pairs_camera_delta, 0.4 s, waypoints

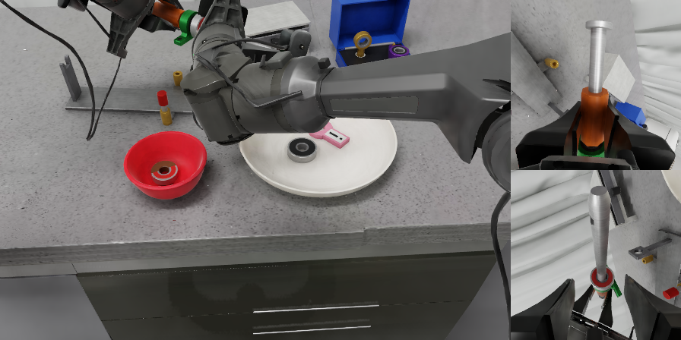R -48 -172 606, -10 -50 86, -22 85 47, 55. L -121 -220 677, 43 7 90, 38 -92 -11, 24. Camera 480, -2 -69 -72

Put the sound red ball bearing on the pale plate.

R: position x=-13 y=+0 z=+8 rotation rx=+0.9 ry=+0.1 rz=-2.8 grip=+1 | L: position x=+0 y=+0 z=+0 rotation rx=+0.1 ry=-0.3 rz=+0.4 grip=-24
